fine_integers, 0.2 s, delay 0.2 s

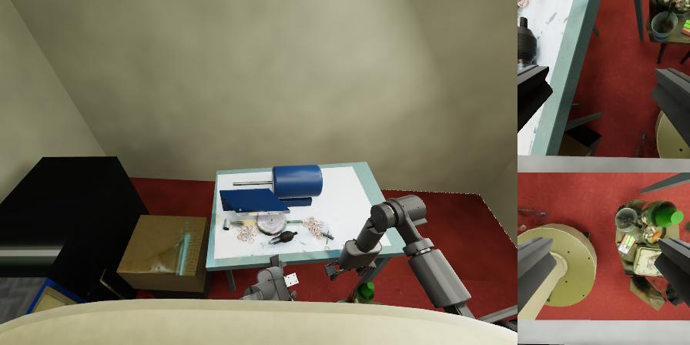R 437 -265 83, 0 0 -100, 18 -98 0, 78. L 425 -81 78, 45 -34 -83, -88 -34 -34, 78. Base. Camera 115 -2 894, 69 3 -72, 3 -100 -1
43719,-26534,8337,-31249,-2780,3,7760,42501,-8099,7817,-23912,18057,-9254,7760,0,0,0

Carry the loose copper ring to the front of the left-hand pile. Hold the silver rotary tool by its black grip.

43719,-26530,8338,-31242,-2793,-12,7760,42501,-8079,7810,-23913,18052,-9244,7760,1994,1,0
